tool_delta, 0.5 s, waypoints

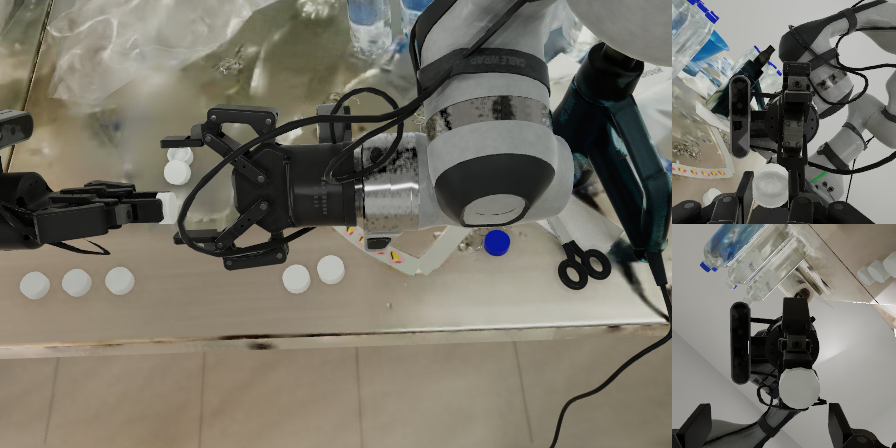R -206 514 316, -100 -4 -1, -2 73 -69, 87. L -228 541 316, 100 4 0, 3 -71 -70, 29. Camera 700, -9 88 47, 99 10 0

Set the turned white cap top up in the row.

R511514502497502504501 L507508500498504500472
